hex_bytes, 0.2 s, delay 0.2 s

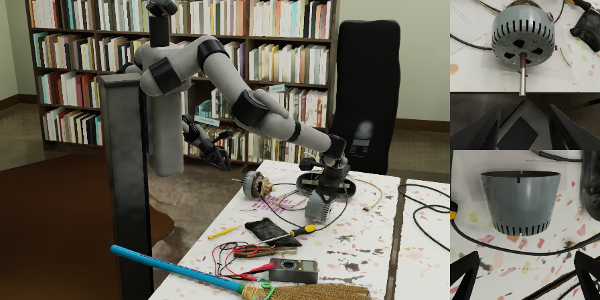R 343 697 1523, 7 90 44, 47 -42 78, 89. L 3 737 1820, 62 55 -55, -44 -34 -83, 44. Base. Camera 826, 0 34 94, 100 0 0

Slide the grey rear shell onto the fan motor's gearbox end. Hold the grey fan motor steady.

7E97F483A8017F87FD02F7E67F58087F97F28127FD800800800
